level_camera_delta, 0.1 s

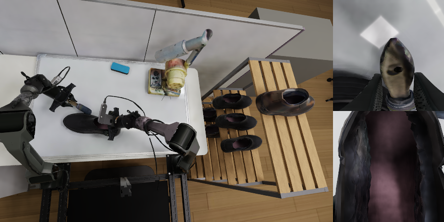R -84 964 208, -51 86 6, 9 -1 100, 75. L -270 991 326, 40 91 -4, 54 -20 82, 25. Camera 1057, 23 93 30, 97 -24 0

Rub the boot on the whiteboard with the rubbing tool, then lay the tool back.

R502502503500502500460 L465502492501488500475
